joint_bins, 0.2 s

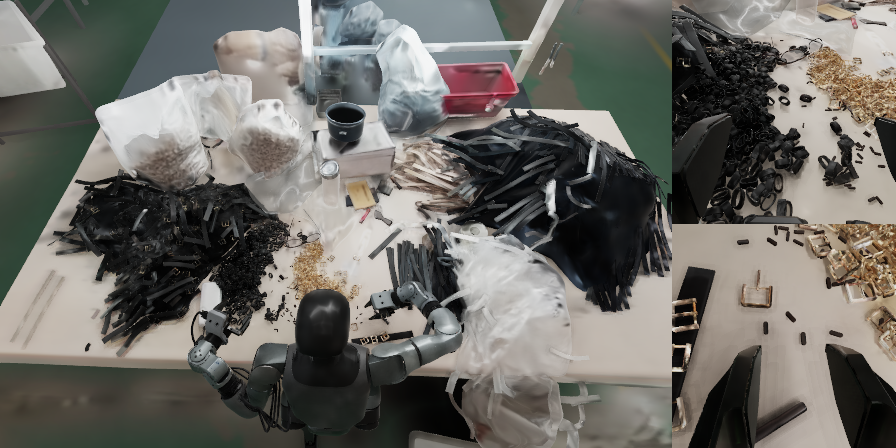R joints -58 -71 71 9 35 -26 64, 208 -118 38, -21 70 -68, 95 32 4, 35. L joints 11 18 78 -42 -23 50 -82, 158 281 149, 90 -34 -27, -35 -94 0, 82. Camera -153 -23 1159, 52 3 -85, 6 -100 1

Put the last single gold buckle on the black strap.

91 162 155 154 155 158 114 113 128 128 128 128 128 128 128 255
